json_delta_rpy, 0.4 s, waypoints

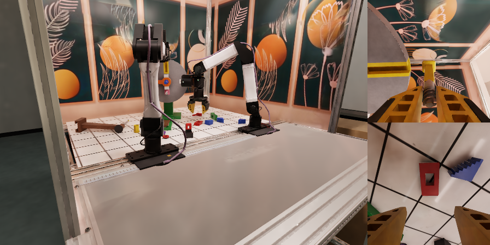R 244 -100 79, 1 1 -100, -86 -50 -1, 59. L 385 33 409, 81 -59 5, -4 4 100, 14. Camera -667 608 328, 80 -54 -26, -55 -83 0

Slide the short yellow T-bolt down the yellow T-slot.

{"right": {"position": {"x": -0.6, "y": -0.2, "z": -0.4}, "rotation": {"roll": 0.0, "pitch": 0.4, "yaw": 0.2}, "grip": 0.64}, "left": {"position": {"x": 0.1, "y": -1.1, "z": -7.8}, "rotation": {"roll": 0.0, "pitch": 1.2, "yaw": -0.8}, "grip": 0.00}}
